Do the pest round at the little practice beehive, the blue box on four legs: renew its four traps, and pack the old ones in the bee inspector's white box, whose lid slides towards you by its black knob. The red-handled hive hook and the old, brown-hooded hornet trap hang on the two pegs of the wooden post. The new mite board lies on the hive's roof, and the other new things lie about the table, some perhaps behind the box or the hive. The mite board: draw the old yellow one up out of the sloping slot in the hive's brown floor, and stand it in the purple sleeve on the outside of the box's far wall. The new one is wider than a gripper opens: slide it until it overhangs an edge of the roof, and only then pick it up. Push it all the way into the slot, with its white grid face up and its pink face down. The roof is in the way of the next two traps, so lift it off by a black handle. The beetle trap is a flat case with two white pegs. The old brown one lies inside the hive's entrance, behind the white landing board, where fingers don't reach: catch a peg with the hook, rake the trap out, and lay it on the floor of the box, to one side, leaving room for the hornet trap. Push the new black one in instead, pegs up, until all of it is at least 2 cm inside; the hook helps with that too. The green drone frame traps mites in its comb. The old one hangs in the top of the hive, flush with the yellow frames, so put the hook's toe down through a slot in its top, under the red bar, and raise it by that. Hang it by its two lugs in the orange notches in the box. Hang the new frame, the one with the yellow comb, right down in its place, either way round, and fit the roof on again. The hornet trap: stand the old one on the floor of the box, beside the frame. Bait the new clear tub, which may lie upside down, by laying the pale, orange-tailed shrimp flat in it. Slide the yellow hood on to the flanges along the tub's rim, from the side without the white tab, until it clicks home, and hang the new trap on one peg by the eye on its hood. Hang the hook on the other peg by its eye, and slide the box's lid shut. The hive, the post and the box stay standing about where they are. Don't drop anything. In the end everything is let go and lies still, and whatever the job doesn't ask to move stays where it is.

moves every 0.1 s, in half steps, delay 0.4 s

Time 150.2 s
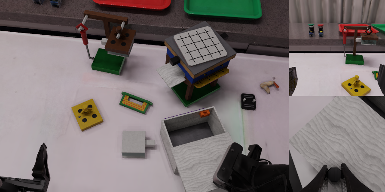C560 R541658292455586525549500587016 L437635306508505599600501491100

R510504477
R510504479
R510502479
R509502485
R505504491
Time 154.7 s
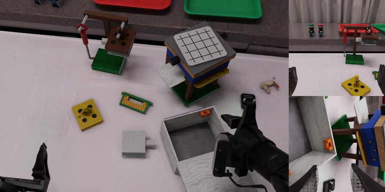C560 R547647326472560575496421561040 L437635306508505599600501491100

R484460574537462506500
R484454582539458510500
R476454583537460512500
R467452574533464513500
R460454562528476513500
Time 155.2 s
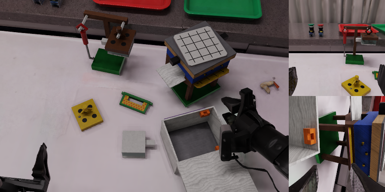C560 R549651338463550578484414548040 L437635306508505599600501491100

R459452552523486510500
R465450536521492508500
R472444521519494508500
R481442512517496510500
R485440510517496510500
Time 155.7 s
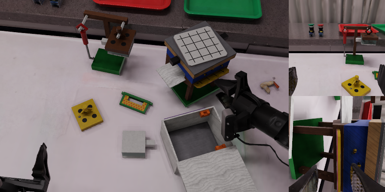C560 R547654353448541575479409536040 L437635306508505599600501491100

R485440510517496508500
R485438510517496508500
R485438510517496510500
R491456507513498507500
R494476505507500505500
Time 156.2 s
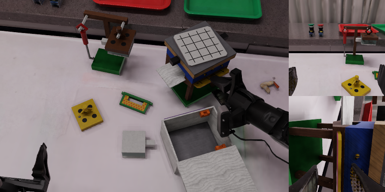C560 R545654354447541574479409535040 L437635306508505599600501491100

R500498504500500500500
R502506504498500498500
R504512504496502498500
R504520502494502497500
R506524501494502497500
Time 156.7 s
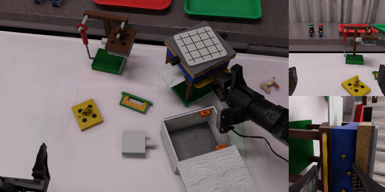C560 R544650356446536576481407531040 L437635306508505599600501491100

R506524501494502497500
R504516502
R504510502
R504506502
R504506502
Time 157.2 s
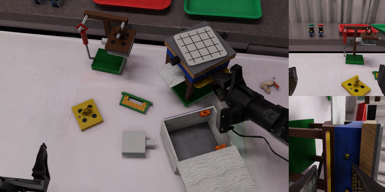C560 R544652356446538575481408533040 L437635306508505599600501491100

R502506502
R502504500
hold
hold
hold
hold
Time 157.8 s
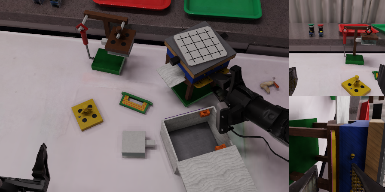C560 R545654356447539575480408534040 L437635306508505599600501491100

R496502504500500498478
R493506507500498498478
R493506507500498498489
R491506509
R489504509
R491504509
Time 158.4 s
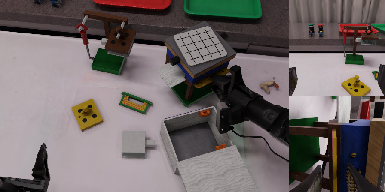C560 R545654357447540575480408534019 L437635306508505599600501491100

R494502505
R498500504
hold
hold
hold
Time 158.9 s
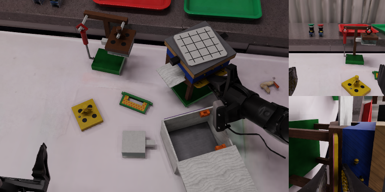C560 R543655358447541574479409535019 L437635306508505599600501491100

hold
R500498500500500500481 L500500500500500500460
R500500500500500500481 L500500500500500500460
R500500500500500500494 L500500500500500500460
L500500500500500500468
L500500500500500500480
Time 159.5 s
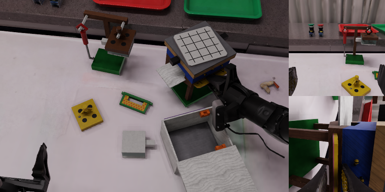C560 R543655358447540575479409534006 L437635306508505599600501491086

L500500500500500500493
hold
hold
hold
R507494487 L504492504503502508500
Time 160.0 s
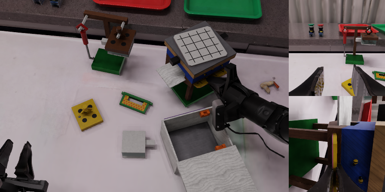C560 R543655359447540575479408534005 L437635306508505599600501491034

R513488474 L509482505503504514500
R524482455 L519466512507510525500
R534476440 L528452515512514537500
R541474427498498500496 L536436518516520541500
R544474423496498500496 L542428520520522542500
R532482440 L532440515517516530500
R532484440 L536444514517518528500
R535484432494500501496 L542444516515520531500
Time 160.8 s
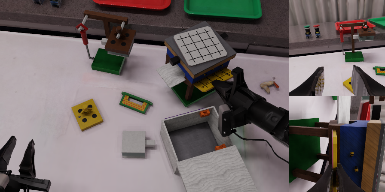C560 R547651351448540575479408534005 L440633308514506599597517485034

R528490443494500503496 L537450512515518525500
R500496440491494509496 L539452510514518523500
R469498435488488517496 L541456510514518523500
R457494432486486522496 L541456512514520521500
R445486437486484524496 L543456510516520520500
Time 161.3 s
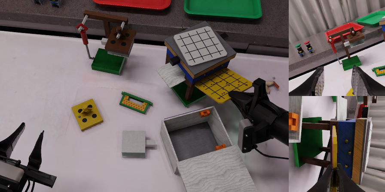C560 R555646339448542575478409535005 L447626311526504596588539474034

R436482442487484526496 L545458509514520521500
R428478443485482526496 L547460509514522521500
R445486457486488522496 L535464506512516515500
R446484461486488522496 L535466504511518513500
R440480462486486522496 L539468504511520513500
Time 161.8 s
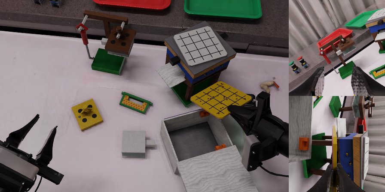C560 R548643328438539568485409539005 L455623313538504592577554466034

R429474459485484526496 L547468505511524513500
R444482468486488522496 L537470504509518509500
R446480465486488522496 L539472504509520509500
R442474464486488524496 L541474504509520509500
R433468459485486526496 L547476503509522511500
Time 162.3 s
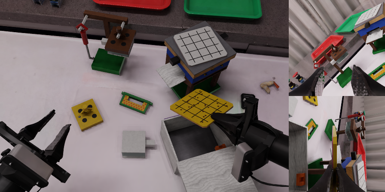C560 R535637320426534558492410543005 L463621313549506587563566460034

R453476471488490521496 L531476505507514505500
R461480474488494519496 L538480502507518509500
R463480474488494519496 L552484499510526515500
R472486481490496517496 L566488495510534519500
R487496491489500513496 L571492491512538521500
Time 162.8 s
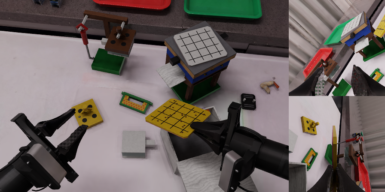C560 R523632312416529547496412548005 L471620313562508578550574454034

R496502498491502509496 L569496487510538519500
R500504502491504507496 L561498488510536517500
R500504502493504507496 L544494493507524511500
R500504502493504507496 L534492495507518507500
R500504502494502505496 L528490497504514504500
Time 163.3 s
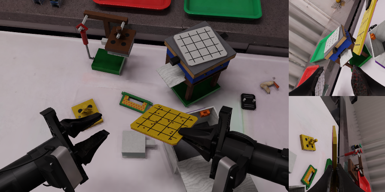C560 R518629309413525543500413549005 L484623310578516561524582448034

R500504502 L524488500504512502500
R498504502 L520486502504510502500
R498504500 L517484506504506500500
R500504502 L509480511
R500504502 L507480511504498498500
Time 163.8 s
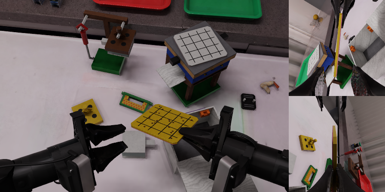C560 R518628309413523544502414551005 L492627306587523544505584446034

L509480511504500498500
L511482511504502498500
L511482509504502498500
L507478513
L504476516504494496500
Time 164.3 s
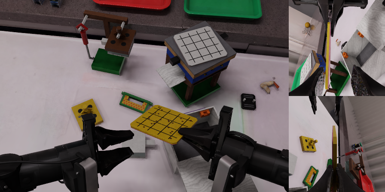C560 R518629309413524543503415552005 L495629304589526537497584446034

L500474518503492494500
L498474520503490494500
L498474520503490494500
L498474522503490494500
L498478520501490494500
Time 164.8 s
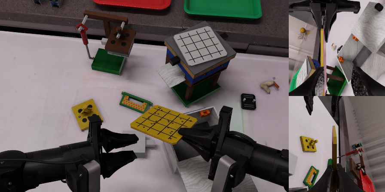C560 R518629309413524543503415552005 L497630302591528532493584447034

L497486514502492496500
L497492508500494498500
L498494504
L500496500
L500496498
